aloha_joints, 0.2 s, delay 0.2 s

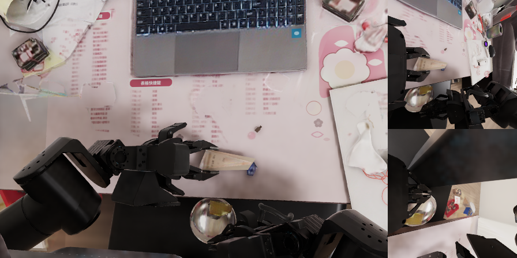R joints 35 -35 36 -94 25 -22 41, -4 -37 -2, -19 81 -56, 97 23 1, 4. L joints 16 32 -50 -120 -25 35 -44, 162 -29 37, 1 -65 -76, -100 1 -2, 38. Camera 153 -203 853, 8 25 -97, 2 -97 -25
[0.285, 0.563, -0.865, -2.093, -0.444, 0.611, -0.773, 0.37, 0.609, -0.618, 0.631, -1.647, 0.436, -0.382, 0.719, 0.04]

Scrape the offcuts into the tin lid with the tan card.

[0.162, 0.451, -0.909, -1.929, -0.450, 0.581, -0.799, 0.31, 0.849, -0.638, 0.492, -1.630, 0.344, -0.432, 0.389, 0.00]
